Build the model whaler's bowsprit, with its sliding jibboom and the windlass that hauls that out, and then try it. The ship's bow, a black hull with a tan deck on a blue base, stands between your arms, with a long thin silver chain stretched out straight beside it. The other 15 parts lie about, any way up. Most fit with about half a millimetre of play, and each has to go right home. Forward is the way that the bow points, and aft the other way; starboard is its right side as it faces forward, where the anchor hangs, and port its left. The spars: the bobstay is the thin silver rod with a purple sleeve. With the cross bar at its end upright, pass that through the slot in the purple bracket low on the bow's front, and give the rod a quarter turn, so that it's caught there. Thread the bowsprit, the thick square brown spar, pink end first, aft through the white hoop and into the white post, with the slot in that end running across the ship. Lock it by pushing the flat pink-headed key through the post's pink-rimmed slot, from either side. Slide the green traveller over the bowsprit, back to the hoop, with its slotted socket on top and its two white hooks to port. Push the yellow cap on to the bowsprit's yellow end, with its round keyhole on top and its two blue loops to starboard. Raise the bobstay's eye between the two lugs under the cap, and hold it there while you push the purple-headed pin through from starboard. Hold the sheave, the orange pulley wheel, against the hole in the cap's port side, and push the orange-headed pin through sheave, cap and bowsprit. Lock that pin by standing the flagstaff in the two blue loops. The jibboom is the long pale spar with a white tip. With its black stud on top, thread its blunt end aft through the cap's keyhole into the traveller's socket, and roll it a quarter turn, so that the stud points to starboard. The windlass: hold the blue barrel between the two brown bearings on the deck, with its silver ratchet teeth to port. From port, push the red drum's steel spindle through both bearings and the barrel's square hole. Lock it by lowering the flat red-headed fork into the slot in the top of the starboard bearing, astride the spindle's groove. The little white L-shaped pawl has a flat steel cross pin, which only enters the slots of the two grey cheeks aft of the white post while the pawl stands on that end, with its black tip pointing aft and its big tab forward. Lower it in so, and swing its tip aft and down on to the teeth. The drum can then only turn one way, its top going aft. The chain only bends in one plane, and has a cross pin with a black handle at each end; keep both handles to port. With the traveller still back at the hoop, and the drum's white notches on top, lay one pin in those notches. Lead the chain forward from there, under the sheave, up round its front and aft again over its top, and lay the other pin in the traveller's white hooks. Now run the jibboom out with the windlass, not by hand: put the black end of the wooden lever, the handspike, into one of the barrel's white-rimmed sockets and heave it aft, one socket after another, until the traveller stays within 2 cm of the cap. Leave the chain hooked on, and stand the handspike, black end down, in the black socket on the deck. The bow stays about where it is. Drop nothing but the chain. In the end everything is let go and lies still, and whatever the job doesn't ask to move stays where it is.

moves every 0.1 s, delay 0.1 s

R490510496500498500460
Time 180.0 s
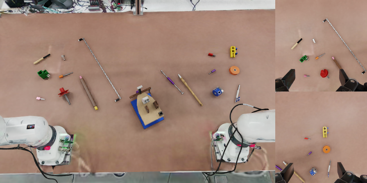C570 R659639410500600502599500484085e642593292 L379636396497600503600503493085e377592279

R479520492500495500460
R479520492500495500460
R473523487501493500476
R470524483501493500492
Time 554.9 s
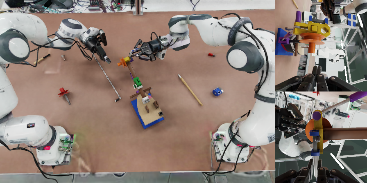C570 R490694371416478450544526414015e610632338 L459705366569501428504400502001e372630334

R500498499
R502495499
R503494500
R503494501
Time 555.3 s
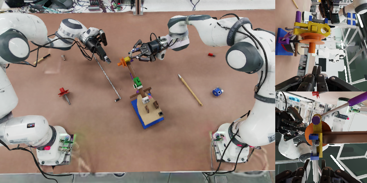C570 R489696371416480450544526414024e609632338 L459705366569501428504400502001e372630334

R503494501
R503494501
R503494500
R502494500
R501495499
R501496498
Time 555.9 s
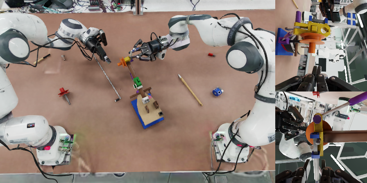C570 R489695371416480450544526414024e610632338 L459705366569501428504400502001e372630334

R500497498
R500499498
hold
hold
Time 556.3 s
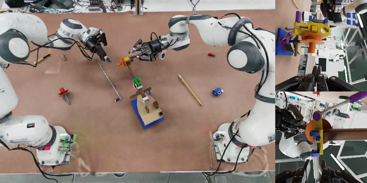C570 R489694371416479451544526414024e610632338 L459705366569501428504400502001e372630334

hold
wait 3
R507502505
R514504508
R521505512
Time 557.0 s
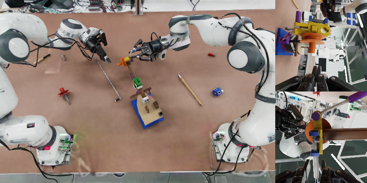C570 R490694371415479451543525414024e610631338 L459705366569501428504400502001e372630334

R525507512
R534512512507495497500
R540517510513491494500
R532515507513492495500
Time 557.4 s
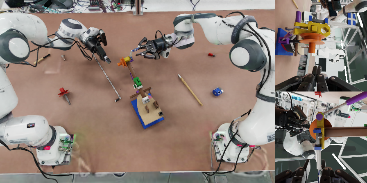C570 R498696376415479451543526414024e613631339 L459705366569501428504400502001e372630334

R530515501516490494500
R530519492520488492500
R534523485523486490520
R537524483524485490520
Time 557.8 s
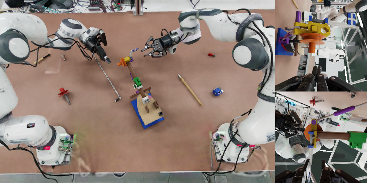C570 R509701376419494441553538424025e616629339 L459705366569501428504400502001e372630334

R538524482525485489519
R539525480525485489506
R540526479525486489500
R540527479525486489500
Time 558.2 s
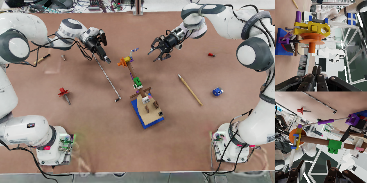C570 R519705372427512433564548439044e617624336 L459705366569501428504400502001e372630334

R540528480525487488500
R541527480526487488500
R542527481526487488500
R543526481526487488500
